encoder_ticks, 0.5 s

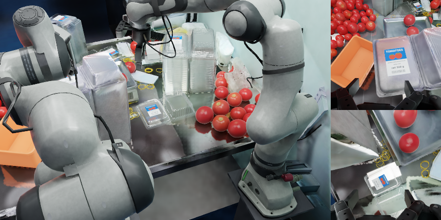R joints 14 18 16 -97 3 113 -40, 550 16 260, -8 10 -99, 92 -39 -11, 88. L joints 5 -63 4 -161 1 127 7, 353 350 390, 49 0 -87, -1 -100 -1, 88. Camera -538 251 1007, 70 -22 -68, -31 -95 0
2202,2254,2230,945,2080,3329,1589,88,2103,1331,2093,218,2057,3489,2128,88

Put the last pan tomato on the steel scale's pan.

2170,2104,2226,739,2103,3390,1534,88,2103,1331,2093,218,2057,3489,2128,88
